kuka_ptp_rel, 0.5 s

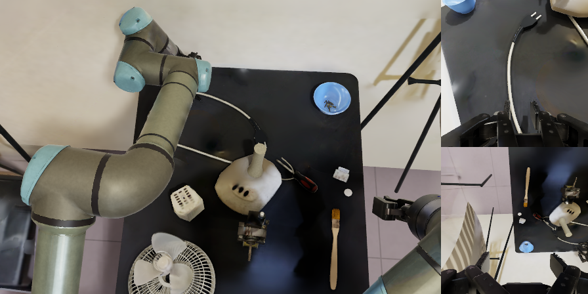R joints 46 -128 110 -96 -70 -40, 376 -271 455, 52 -1 -85, -1 100 -2, 88. L joints 87 -35 57 -113 -120 294, 813 179 42, -3 -49 -87, -90 40 -20, 32. Camera -3 11 1344, 45 6 -89, 13 -99 0

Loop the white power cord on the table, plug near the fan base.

L: PTP_REL {A1 0.80, A2 -8.60, A3 -1.08, A4 12.08, A5 1.57, A6 -2.88}
L: GRIP(49.6)
